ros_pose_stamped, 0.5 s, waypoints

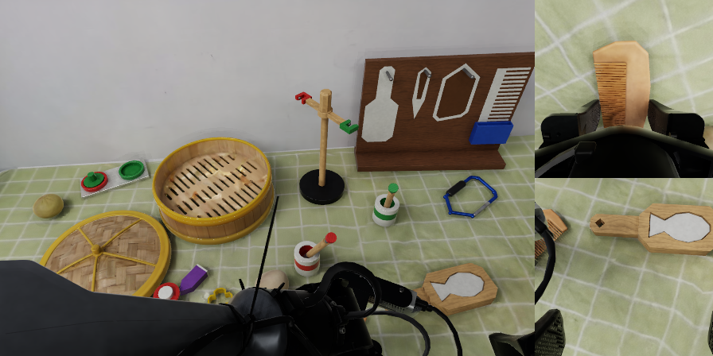R 170 -212 170, 55 19 -81, 31 -95 -1, 75. L 216 -35 17, 26 -11 -96, 44 90 2, 54. Camera 18 20 539, 71 4 -70, -1 -100 -7
right_pose: {position: {x: 0.1702, y: -0.2120, z: 0.1704}, orientation: {x: -0.940, y: -0.148, z: -0.302, w: 0.052}}
right_gripper: {position: 0.0749}
left_pose: {position: {x: 0.2160, y: -0.0351, z: 0.0171}, orientation: {x: 0.226, y: 0.963, z: -0.024, w: 0.142}}
left_gripper: {position: 0.0540}

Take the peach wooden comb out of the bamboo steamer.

right_pose: {position: {x: 0.1708, y: -0.2115, z: 0.1707}, orientation: {x: -0.941, y: -0.147, z: -0.300, w: 0.049}}
right_gripper: {position: 0.0745}
left_pose: {position: {x: 0.2218, y: -0.0429, z: 0.0143}, orientation: {x: 0.223, y: 0.962, z: -0.034, w: 0.154}}
left_gripper: {position: 0.0432}
